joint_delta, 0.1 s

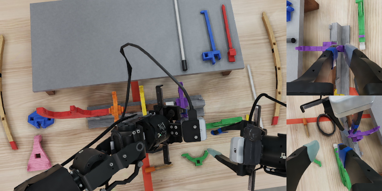R joints 14 71 -64 96 15 15 32, 198 -137 142, 31 76 -57, 95 -22 22, 31. L joints -31 -13 71 74 3 -18 17, 271 -97 90, 32 -65 -69, -91 0 -42, 9. Camera 130 14 824, 26 -3 -97, -12 -99 0

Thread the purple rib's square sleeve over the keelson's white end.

R492508499512524500479499 L512516484474530494481491
